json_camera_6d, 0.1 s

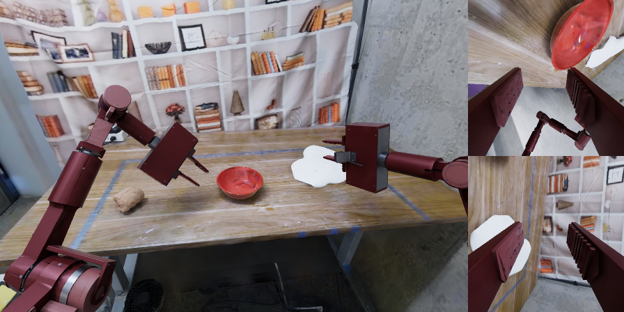R 281 -20 661, -42 -18 89, -13 -96 -25, 41. L -105 62 678, 68 60 43, 50 -80 32, 42. Base. Camera 524, 0 -86 -51
{"right": {"position": [0.281, -0.020, 0.661], "rotation": [-0.898, 0.223, -0.378, -0.133, -0.959, -0.251], "gripper": 0.041}, "left": {"position": [-0.105, 0.062, 0.678], "rotation": [-0.533, 0.003, 0.846, 0.503, -0.803, 0.320], "gripper": 0.042}, "base": [0.000, 0.000, 0.000]}

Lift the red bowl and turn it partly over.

{"right": {"position": [0.281, -0.020, 0.661], "rotation": [-0.898, 0.224, -0.379, -0.132, -0.959, -0.252], "gripper": 0.041}, "left": {"position": [-0.105, 0.062, 0.678], "rotation": [-0.531, 0.004, 0.847, 0.503, -0.803, 0.319], "gripper": 0.040}, "base": [0.010, 0.000, -0.014]}
